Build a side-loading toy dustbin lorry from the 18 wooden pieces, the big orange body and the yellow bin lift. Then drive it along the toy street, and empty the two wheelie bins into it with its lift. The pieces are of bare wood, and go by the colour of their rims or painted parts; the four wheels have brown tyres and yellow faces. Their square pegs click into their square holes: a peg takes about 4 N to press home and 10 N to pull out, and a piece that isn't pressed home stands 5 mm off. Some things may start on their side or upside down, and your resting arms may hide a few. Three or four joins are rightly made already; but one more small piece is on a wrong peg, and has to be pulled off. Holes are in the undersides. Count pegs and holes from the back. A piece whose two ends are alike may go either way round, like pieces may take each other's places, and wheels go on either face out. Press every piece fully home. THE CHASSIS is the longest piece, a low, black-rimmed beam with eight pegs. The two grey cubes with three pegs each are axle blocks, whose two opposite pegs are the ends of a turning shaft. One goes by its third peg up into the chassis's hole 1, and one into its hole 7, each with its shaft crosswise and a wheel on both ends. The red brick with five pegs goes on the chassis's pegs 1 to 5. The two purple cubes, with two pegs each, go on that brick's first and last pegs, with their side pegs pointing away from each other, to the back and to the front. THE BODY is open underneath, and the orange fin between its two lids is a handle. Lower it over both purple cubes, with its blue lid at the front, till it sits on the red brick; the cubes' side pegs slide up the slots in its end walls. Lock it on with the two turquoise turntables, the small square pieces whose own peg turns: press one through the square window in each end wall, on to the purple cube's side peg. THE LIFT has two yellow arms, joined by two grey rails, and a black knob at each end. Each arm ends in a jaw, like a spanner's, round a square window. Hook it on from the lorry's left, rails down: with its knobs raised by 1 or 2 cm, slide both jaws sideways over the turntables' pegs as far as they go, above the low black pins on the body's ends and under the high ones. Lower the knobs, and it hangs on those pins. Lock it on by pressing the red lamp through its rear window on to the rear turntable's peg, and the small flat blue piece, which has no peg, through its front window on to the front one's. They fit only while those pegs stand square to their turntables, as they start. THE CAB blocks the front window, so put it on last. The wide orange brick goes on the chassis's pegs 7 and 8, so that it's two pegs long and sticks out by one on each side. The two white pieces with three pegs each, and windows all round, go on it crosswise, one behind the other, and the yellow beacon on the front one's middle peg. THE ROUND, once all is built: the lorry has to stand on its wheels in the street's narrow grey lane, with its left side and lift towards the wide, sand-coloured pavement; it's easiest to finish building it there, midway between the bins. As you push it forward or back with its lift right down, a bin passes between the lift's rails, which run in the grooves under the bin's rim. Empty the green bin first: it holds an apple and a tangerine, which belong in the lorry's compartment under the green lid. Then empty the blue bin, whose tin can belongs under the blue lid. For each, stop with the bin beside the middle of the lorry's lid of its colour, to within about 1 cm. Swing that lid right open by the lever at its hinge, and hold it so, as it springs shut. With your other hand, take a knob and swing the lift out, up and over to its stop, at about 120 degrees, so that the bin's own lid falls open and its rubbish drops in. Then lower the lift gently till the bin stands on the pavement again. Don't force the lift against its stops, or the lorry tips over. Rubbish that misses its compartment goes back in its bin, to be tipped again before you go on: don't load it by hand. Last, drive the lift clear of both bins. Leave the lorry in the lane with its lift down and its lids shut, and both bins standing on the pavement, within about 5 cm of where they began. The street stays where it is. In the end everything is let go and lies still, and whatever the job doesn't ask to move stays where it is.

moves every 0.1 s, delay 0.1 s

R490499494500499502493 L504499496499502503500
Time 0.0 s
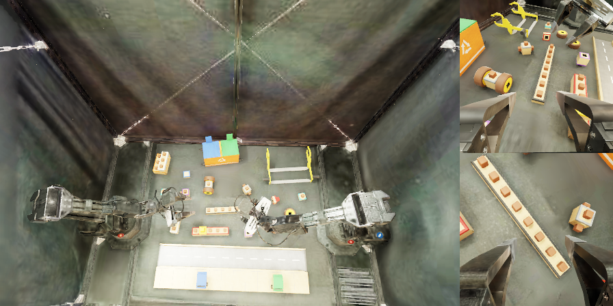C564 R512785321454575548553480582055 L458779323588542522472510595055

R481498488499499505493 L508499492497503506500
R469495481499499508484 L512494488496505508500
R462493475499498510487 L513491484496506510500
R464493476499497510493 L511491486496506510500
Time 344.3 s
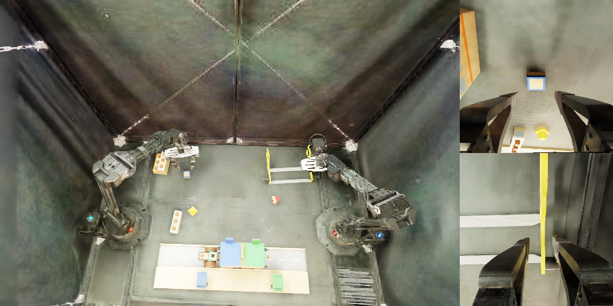C564 R590794373497595530599500510026 L443795371503596474401499486050

R458484512501490500500 L503499499
R457483512501489500500 L503498500
R470487510502493501500 L503499499
R470486509502494502500 L503498500
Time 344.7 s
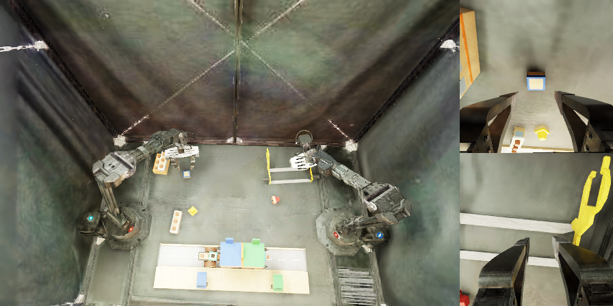C564 R577790375494595529597499523026 L443795371503596474401499486050

R465485509501492501500 L503498500
R457484508501490501500 L502499499
R466485506502492502500 L503499500
R467486503501493502500 L502499499
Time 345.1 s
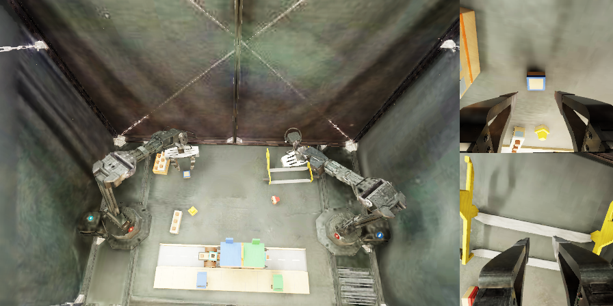C564 R566788377492596528594498534026 L443795371503596474401499486050

R463486502501492501500 L503499499
R456484501501490501500 L503499499
R466486500501492501500 L503498499
R466485500502493502500 L503499499
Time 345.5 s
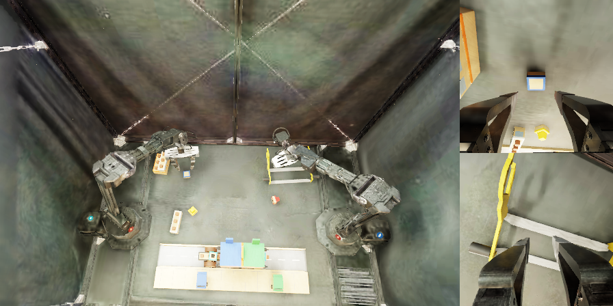C564 R555786376490596526590497544026 L443795371503596474401500486050

R463484498501493502500 L503498500
R457483495501490502500 L502498499
R465484496502492503500 L502498500
R467486494501493502500 L502498500
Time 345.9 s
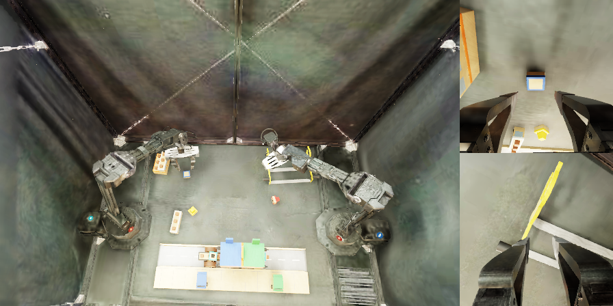C564 R543784373488596524585497553026 L443795371504596474401500485050

R463484493501492503500 L503498499
R458483489501491502500 L503498500
R467485492501493503500 L502499499
R468485490501493503500 L502499499
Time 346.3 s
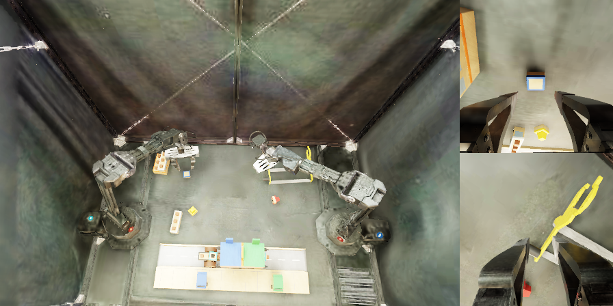C564 R532782369487597522579497561026 L443795371504596474401500485050

R466484488501492502500 L503499499
R460483483501491502500 L502498499
R469484486501493503500 L502499499
R470484485501493503500 L502499499
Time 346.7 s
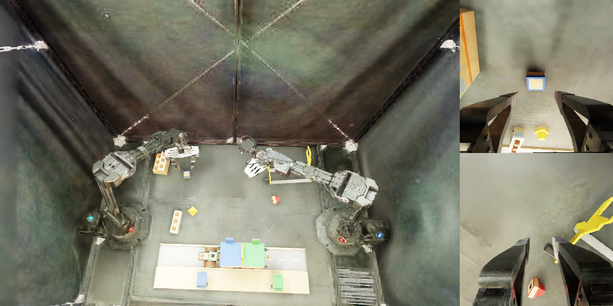C564 R522781363486597520572496569026 L443795371504596474401500485050

R467483485501492503500 L503498499
R463483480501491503500 L502498500
R470484483501493503500 L502498500
R471484481501493503500 L502499500
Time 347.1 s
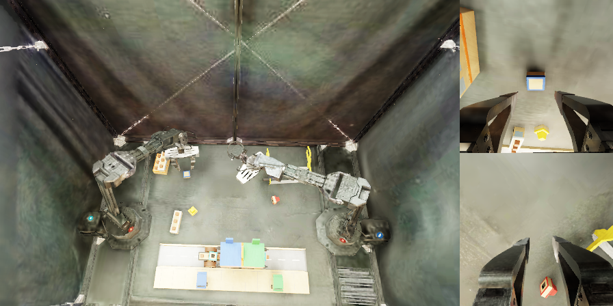C564 R513779356485597518565496576026 L443795371504596474401500485050

R470484480501492503500 L502499499
R466483475500491503500 L502499499
R474484480500493503500 L502498499
R475484478500493503508 L502498500
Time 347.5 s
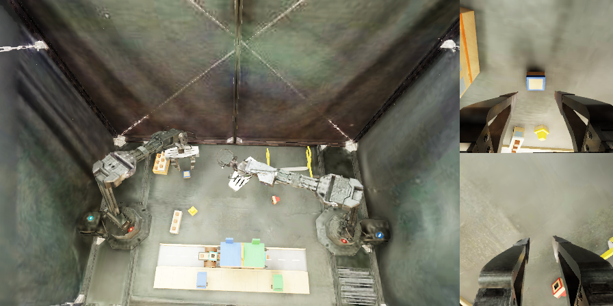C564 R505778348485598515557496582026 L443795371504596474401500485050

R473483476500492504508 L502499500
R471482470500491503505 L502497500
R476484475500493503500 L502498499
R477483475500493503506
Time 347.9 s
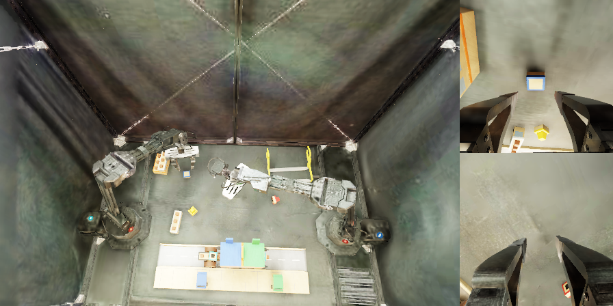C564 R498777339484598513548496587033 L443795371504596474401500485050

R476483474500493504506 L502498500
R473482469500492504500 L502499499
R479485474500493503500 L502499499
R480484472500493503500 L502498499
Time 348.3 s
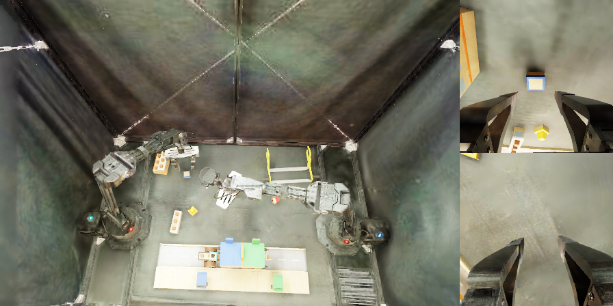C564 R491777330484598511540496592039 L443795371504596474401500485050

R480484470499492503500 L502498500
R479483466499491503500 L502498499
R483483471499493504500 L502499499
R485483470500493504500
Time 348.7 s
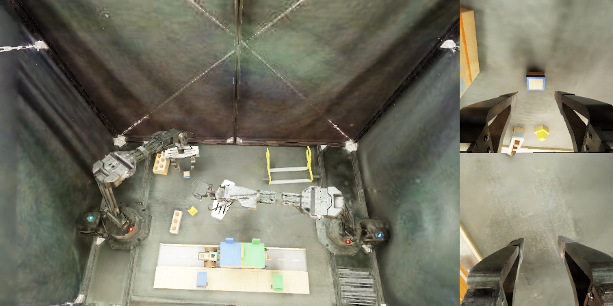C564 R486776319484598509531496595039 L443795370504596474401500485050

R484482468499493504500 L503498500
R483483463499491503500 L502498500
R487483470499493504500 L501498500
R487482469499494504500 L502498499
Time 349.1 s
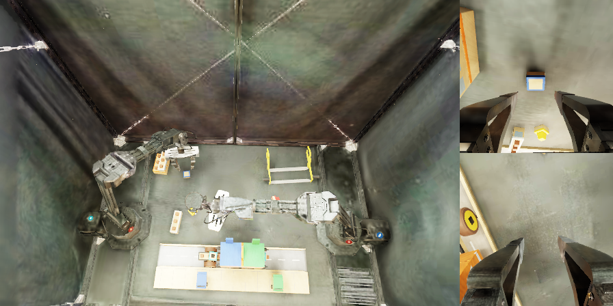C564 R482776308485599507521496598039 L443795370504596474401500485050

R486482466499493504500 L502499500
R485483462499491503500 L502498499
R488483470499493503500 L502497500
R489483468499494504500 L502498500
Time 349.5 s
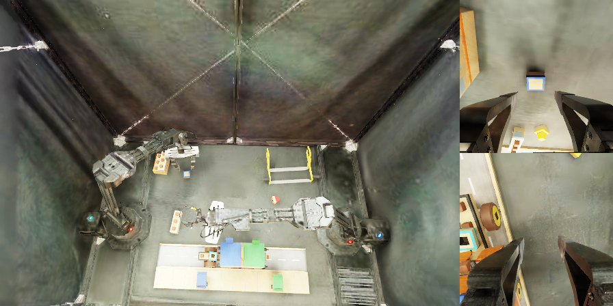C564 R479776297485599505512496599039 L443795370504596474401500485050

R489485467499496504500 L502498500
R491484476499497504500 L502498500
R493484474499498504500 L502498500
R493484474499500505500 L502498500
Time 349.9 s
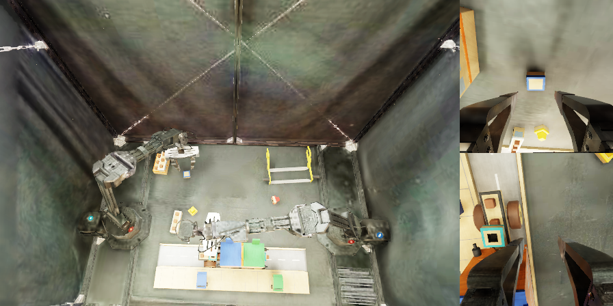C564 R477776288486599505506496600039 L443795370504596474401500485050

R494484482499501505500 L502498499
R494484480498500505500 L502498500
R494485482498501505500 L502498500
R495486482498501504500 L503498500
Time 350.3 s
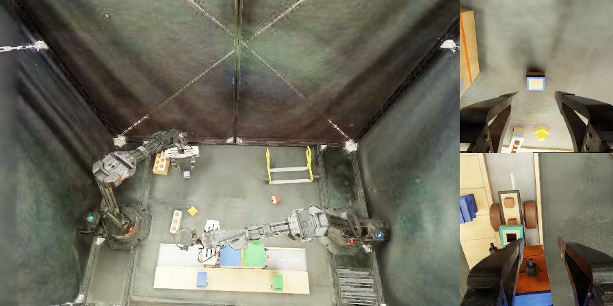C564 R477777282485599504506497600039 L443795370504596474401500485050

R496485484499501504500 L502498500
R496484487499501504500 L502497500
R495484489499501505500 L503498500
R495483490498501505500 L502498500
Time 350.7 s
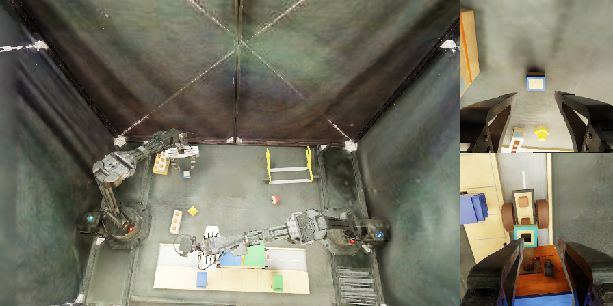C564 R477778277486599505506496600039 L443795370504596474401500485050

R495484489498501505500 L502498500
R495484490498502504500 L502498500
R495482489498502505500 L502498500
R496484493499501504500 L503498499
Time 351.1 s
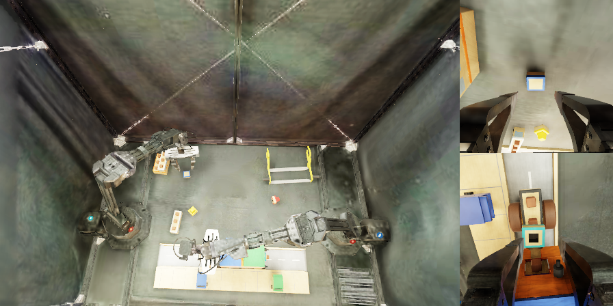C564 R477779274486599504506497600039 L443795370504596474401500485050

R495482495498501505500 L503497500
R495482498499501505500 L503497501
R495481498498501505500 L502498500
R495482499498501505500 L502498500
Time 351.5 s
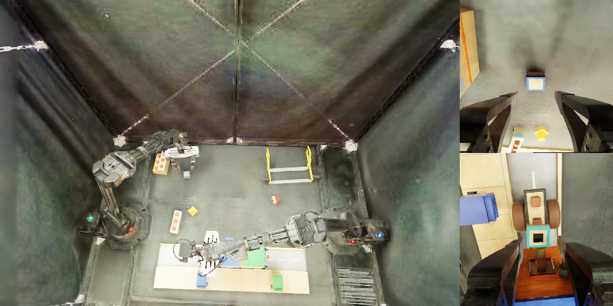C564 R477779273485599504506496600039 L444795370504596474401500485050

R496482498498501504500 L501498500
R496482499498501504500 L502497501
R496483498498501504500 L502498500
R496482499498501505500
R495480499498501505500 L501498500
R496482499499501504500 L501498500
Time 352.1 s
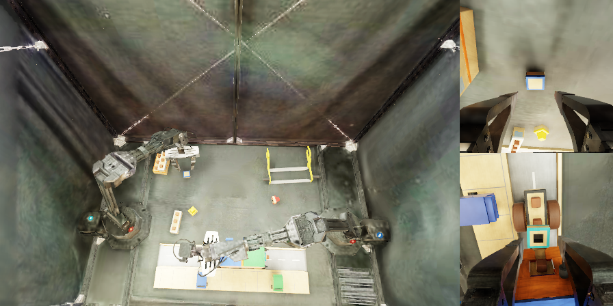C564 R476779273485599504506497600039 L444795370504596474401500485050

R497483499499501504500 L501498501
R496482499498501504500 L501498500
R495482498498501505500 L501498500
R495482499498501505500 L502498500
R496482498498501505500 L501498501
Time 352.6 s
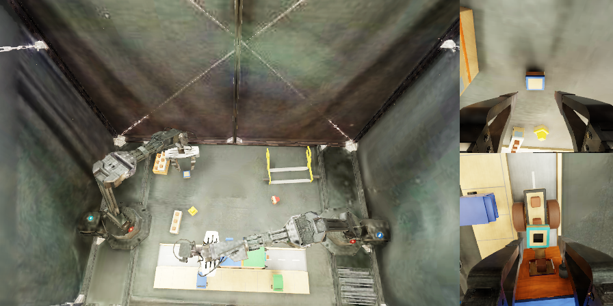C564 R476779273485599504506497600039 L444795370504596474401500486050

R496482498499501504500 L501498501
R497483499499501504500 L502497501
R497482498498501504500
R496482499498501504500 L501498501
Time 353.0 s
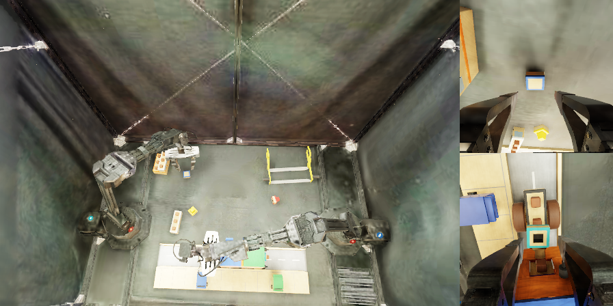C564 R476779273485599504506496600039 L444795370504596474401500486050

R496482498498501504500 L501498500
R496483499499501504500
R495481498498501505500 L501497500
R495481499498501505500
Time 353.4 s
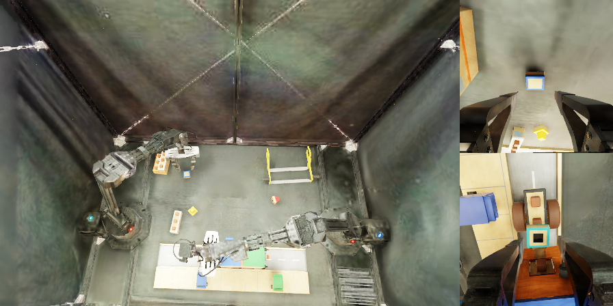C564 R477779273486599504506496600039 L444795370504596474401500486050

R496482497498501505500
R495480499498501505500
R496481499499501505500
R496481499499501504500
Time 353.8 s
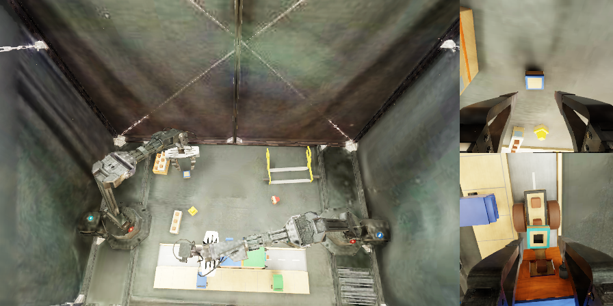C564 R476779273485599504506497600039 L444795370504597474401500486050

R499486500497501501500
R501490500495501498500
R501495500495501497500
R499495501495501498500
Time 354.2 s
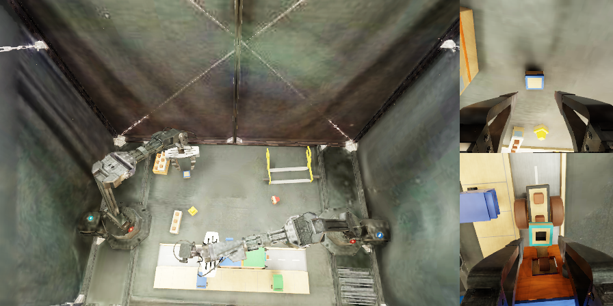C564 R478781272491600502506499600039 L444795370504597474401500486050

R498498502497501500500
R497500503498501502500
R497496501498501503500
R497492501498501503500
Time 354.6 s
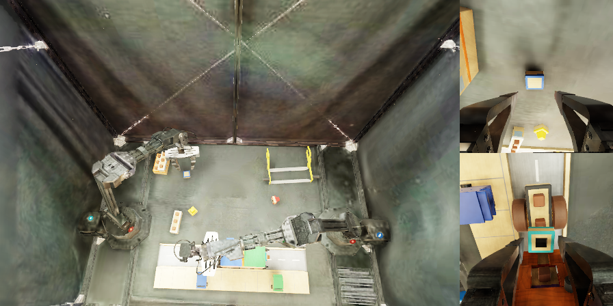C564 R479786272494600501506500600039 L444795370504597474401500486050

R497489502499501503500
R497486502499501503500
R497486502499501503461
R497487501499501503461
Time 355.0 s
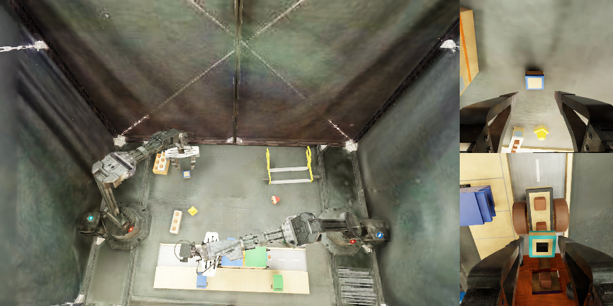C564 R479786272494600500506500600030 L444795370504597474401500486050

R496486502498501503471
R497487501499501503471
R497486501499501503471
R497485501499501503490
R496486501499501503490
R496487503499502503490
R495485502499501504490
R496487502499501503490
R496485501498501503490
R492476502498501504490
R487465503499501505490
R487463516499501509490
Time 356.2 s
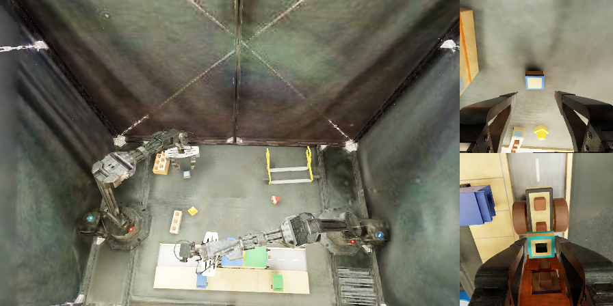C564 R478784272495600500506500600030 L444795370504597474401500486050

R490466531499501512490
R491467530499502512490
R493467535497504513490
R496466536496504514490
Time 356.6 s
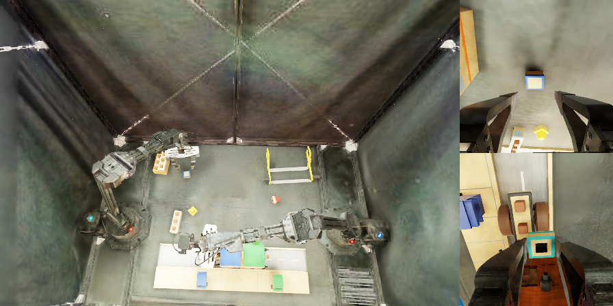C564 R476782281488599500506500600030 L444795370504597474401500486050

R496468528496504513490
R496467522491508511490
R498467514486510509490
R499464511483512510490 L502497496504501498500
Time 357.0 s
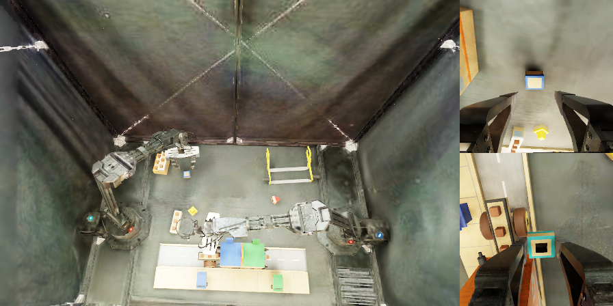C564 R476780289480598493513510599030 L444795370504597474401500486050

R499463513482513510490 L503495492507502496500
R498463513482514509490 L505493482512504494500
R498465511482514508490 L506493476515505493500
R499465512482514509490 L507493472517505492500
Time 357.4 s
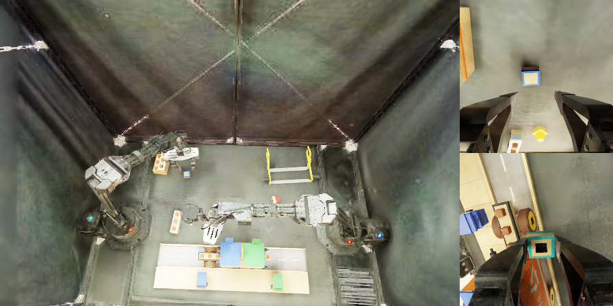C564 R476776293474594477526530592030 L446791367511599487401509489050

R498463512482513510490 L507493470518505492500
R499464512482513509490 L507493472518505491500
R499465513482513509490 L506495471518506492500
R499464514483513509490 L507495471518506492500
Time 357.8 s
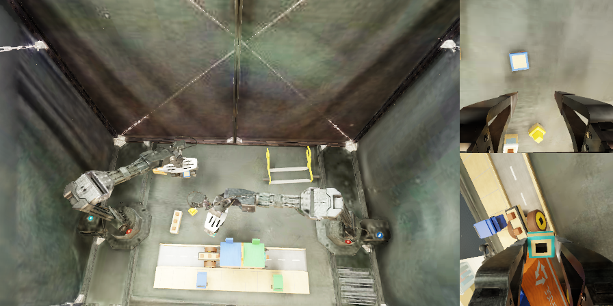C564 R477772296465586463538549578030 L449787358522597510403523497050

R499464513483513509490 L507495471518507492500
R499464513483513509490 L507495472518507492500
R499464513483513509490 L506496472518507493500
R499465514483513509490 L506496472519508494500
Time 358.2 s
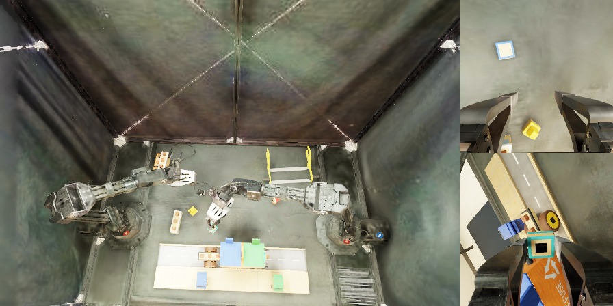C564 R477768300455575452546565560030 L453782348535589530406534507050

R499465514483513509490 L505497472520509495500
R499465514483513509490 L506496473520509494500
R500464514483513509490 L506496474521509495500
R500465514484513508490 L505497475522509496500
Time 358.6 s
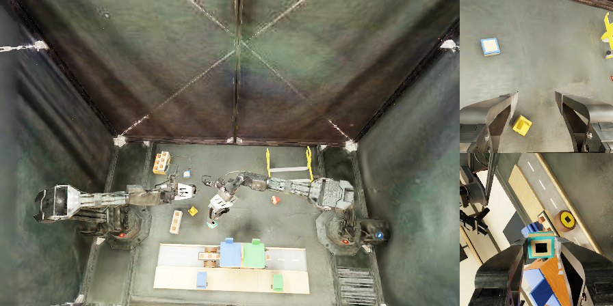C564 R477763303444562445550578538030 L456778339547575547412543519050

R500466514485513508490 L505498474523509497500
R500469511488510508490 L505497476523509496500
R500470510491508507490 L506495476523508496500
R500473506495505506490 L507495476524507496500
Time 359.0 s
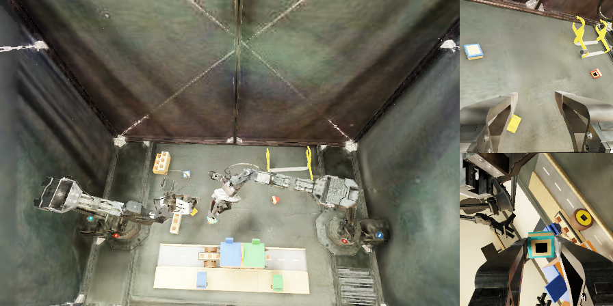C564 R478760307436552443551584519030 L459774329557557559418546536050

R500476505498503506490 L505495476524506495500
R500477504500502505490 L507492475524507494500
R500479504500501505490 L508491474523506493500
R500477504500501505490 L508491474523506493500
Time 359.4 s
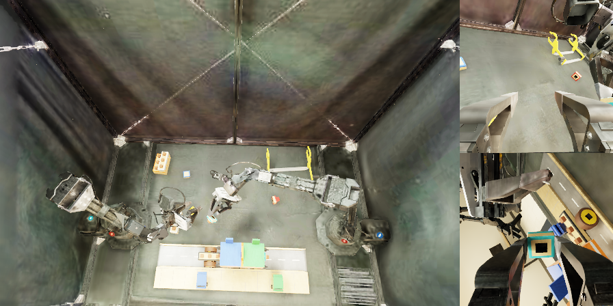C564 R478760307435550443551585516030 L462769320566535566426544551050

R500478503501501505490 L508490474523506493500
R500478504501502505490 L508490473523505493500
R500479503501501505490 L508489472523505492500
R500478503501501505490 L508489472523505492500
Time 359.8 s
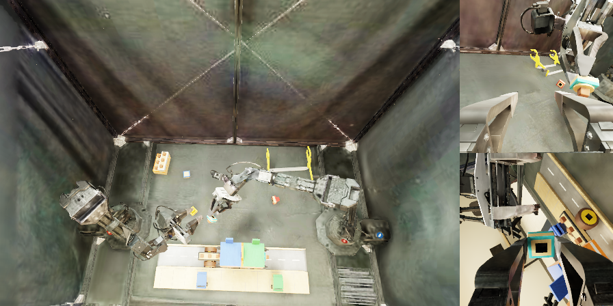C564 R478759307435550443551585516030 L465765310572511568434537565050

R500477503501501505490 L508489473521505492500
R500478503500501505490 L506493481515504495500
R500478503501501505490 L505496485514503496500
R500479503501501505490 L505495486513503495500
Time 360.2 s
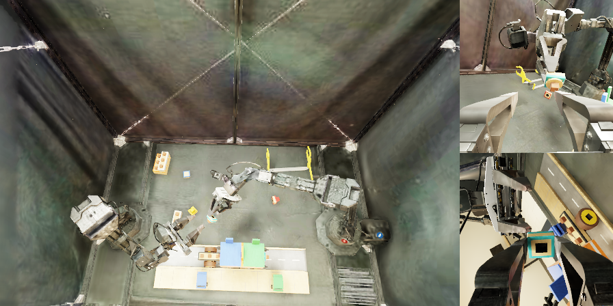C564 R478759307434550443551585516030 L467761303575492565440530574050

R500478502501501505490 L505496485513503496500
R500478503501501505490 L502498489509503498500
R500477503501501505490 L504499496506502499500
R500479503501501505490 L505501501505501501500
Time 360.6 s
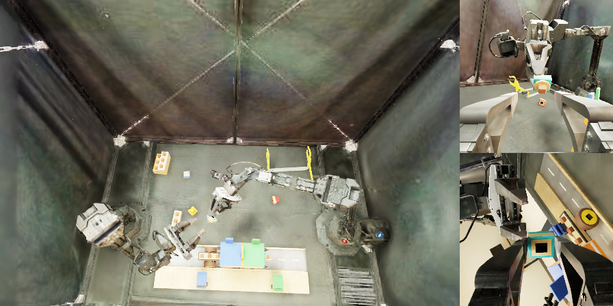C564 R478759307434550443551585516030 L469759299577483562443527578050

R501480502501501505490 L507500504504500500500
R500479503500501505490 L507501507505499501500
R500478503501501505490 L507502508505499501500
R500478503501501505490 L507502506504499501500
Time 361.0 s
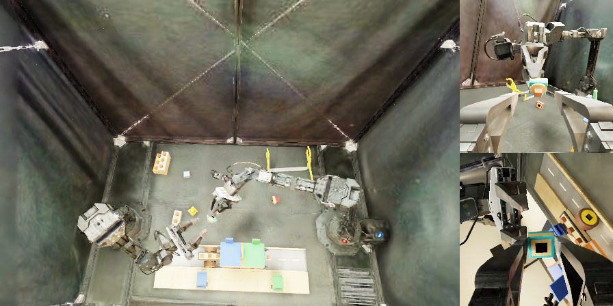C564 R478759307434550444551585516030 L471758300577481561444527579050

R500477502501500505490 L504503505504499502500
R500478502501501505490 L502503503504500502500
R499478504501501505490 L501504502504500502500
R499478504501501505490 L500504502504500503500
